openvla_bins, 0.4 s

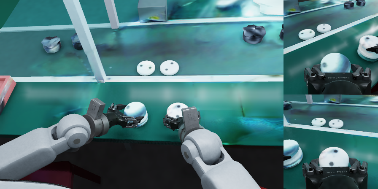R 136 68 932, -5 -25 97, 98 -19 0, 84. L -27 64 959, 58 -15 80, 75 47 -46, 84. Camera 855, -12 -59 -80

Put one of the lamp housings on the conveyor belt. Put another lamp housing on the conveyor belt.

129 117 121 128 128 127 165 125 116 122 128 128 128 164
